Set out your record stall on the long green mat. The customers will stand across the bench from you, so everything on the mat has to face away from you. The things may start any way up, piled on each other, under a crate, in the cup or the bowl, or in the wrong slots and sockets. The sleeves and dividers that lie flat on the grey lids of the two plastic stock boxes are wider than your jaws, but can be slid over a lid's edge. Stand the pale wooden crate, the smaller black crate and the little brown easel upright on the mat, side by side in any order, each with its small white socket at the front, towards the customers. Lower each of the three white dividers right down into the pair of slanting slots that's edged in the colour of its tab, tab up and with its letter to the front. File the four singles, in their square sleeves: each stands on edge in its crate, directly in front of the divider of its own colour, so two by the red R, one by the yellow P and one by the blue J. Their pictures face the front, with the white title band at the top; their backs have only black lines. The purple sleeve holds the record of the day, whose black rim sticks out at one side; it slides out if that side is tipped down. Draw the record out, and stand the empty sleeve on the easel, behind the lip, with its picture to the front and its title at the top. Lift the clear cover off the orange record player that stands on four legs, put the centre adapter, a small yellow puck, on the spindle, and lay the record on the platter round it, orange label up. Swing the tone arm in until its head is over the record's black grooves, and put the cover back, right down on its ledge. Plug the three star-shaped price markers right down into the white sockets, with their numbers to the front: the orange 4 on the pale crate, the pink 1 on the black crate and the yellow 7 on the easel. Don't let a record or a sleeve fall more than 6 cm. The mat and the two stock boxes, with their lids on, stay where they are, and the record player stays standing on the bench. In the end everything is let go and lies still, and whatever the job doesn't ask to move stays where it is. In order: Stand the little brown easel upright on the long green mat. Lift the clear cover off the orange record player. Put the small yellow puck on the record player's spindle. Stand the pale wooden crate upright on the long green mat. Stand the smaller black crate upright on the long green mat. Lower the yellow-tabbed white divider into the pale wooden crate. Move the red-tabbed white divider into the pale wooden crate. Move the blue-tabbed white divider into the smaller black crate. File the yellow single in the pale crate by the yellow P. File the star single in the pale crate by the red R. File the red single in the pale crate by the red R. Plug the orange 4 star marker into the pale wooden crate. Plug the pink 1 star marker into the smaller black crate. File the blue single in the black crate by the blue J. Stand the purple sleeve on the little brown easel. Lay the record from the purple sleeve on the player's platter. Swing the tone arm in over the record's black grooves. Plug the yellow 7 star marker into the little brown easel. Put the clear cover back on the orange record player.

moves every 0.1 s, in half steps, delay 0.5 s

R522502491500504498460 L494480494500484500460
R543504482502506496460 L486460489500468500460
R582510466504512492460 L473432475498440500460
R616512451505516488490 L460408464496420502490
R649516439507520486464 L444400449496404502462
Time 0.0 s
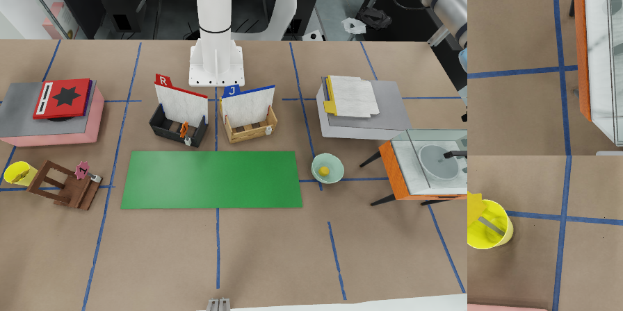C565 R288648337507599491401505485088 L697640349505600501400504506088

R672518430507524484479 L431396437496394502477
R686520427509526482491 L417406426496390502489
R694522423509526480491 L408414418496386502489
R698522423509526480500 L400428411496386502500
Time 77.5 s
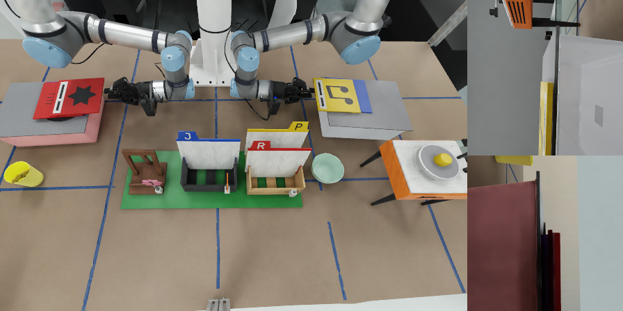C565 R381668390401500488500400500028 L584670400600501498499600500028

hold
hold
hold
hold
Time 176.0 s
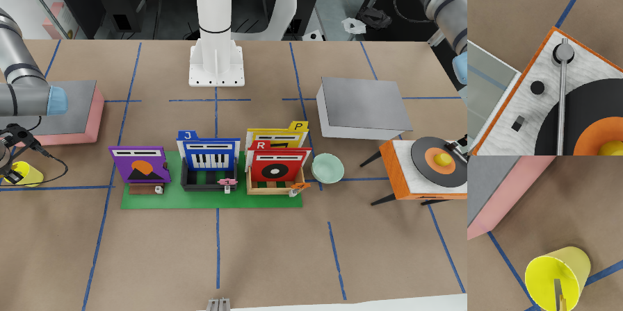C565 R334657306448585509569548446004 L671629326501600499418500443037

R712450498477548485497 L677636530500398500500
R718468496477548485497 L643646527500406500500
R720482496477548485497 L613648521500414500500
R720498496477548485497 L579626518500432500500
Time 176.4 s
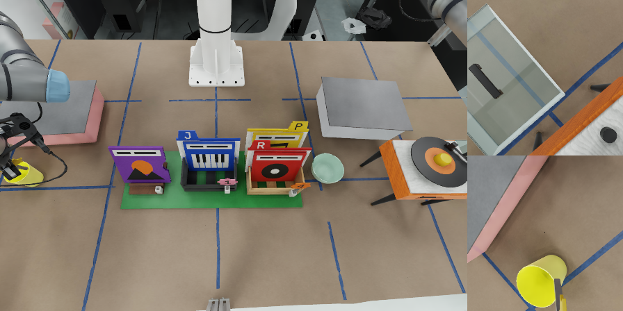C565 R353642305455589510561538430004 L693634329500600500442500418037

R722510497477548485497 L553606515500446502500
R720526496477548485497 L534570510500466502500
R720540496477548485497 L520544505500478500500
R710560498477548485497 L510524502500488500500
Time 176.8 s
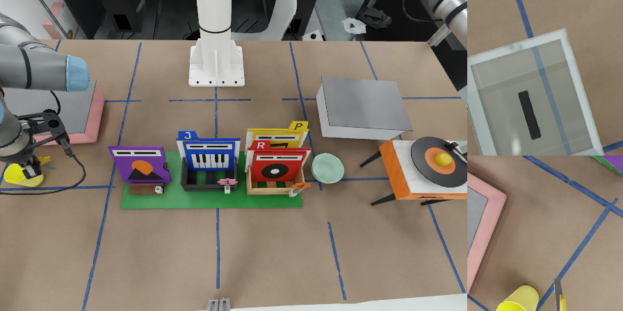C565 R378636304462592509547527416004 L713650331501600499479500402037

R702578498477548485497 L504512500
R674588498479544485497 L502506500
R646594499481540487497
R610584499484532489497
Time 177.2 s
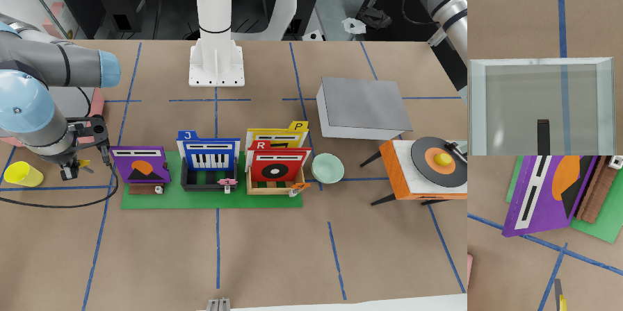C565 R405638303470595506531516406004 L719661333500600500500500400037

R580572500488524491497
R552552500492516496497
R530534499496510498497
R516520501
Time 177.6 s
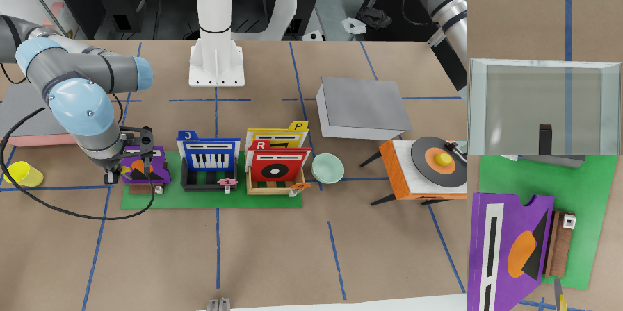C565 R428647303477597502513505401004 L719663333500600500503500400037

R508510500
R504506500
hold
hold
